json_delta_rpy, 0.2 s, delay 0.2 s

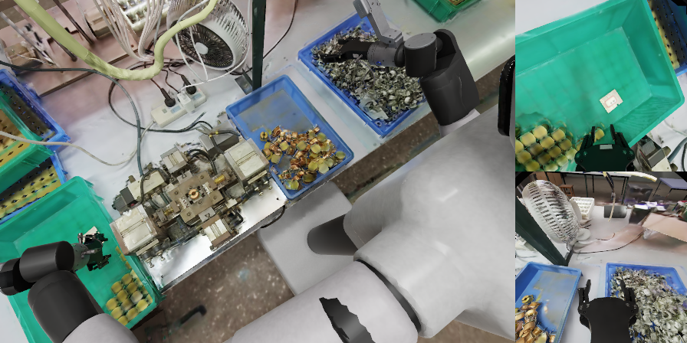R 466 -229 129, 80 10 -59, 14 -99 2, 70. L 351 621 13, 20 4 -98, 92 -36 17, 37. Camera 110 279 736, 26 -17 -95, -55 -83 0

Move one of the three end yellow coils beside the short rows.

{"left": {"position": {"x": 0.7, "y": 0.3, "z": 0.9}, "rotation": {"roll": 0.3, "pitch": 0.2, "yaw": -0.3}}}
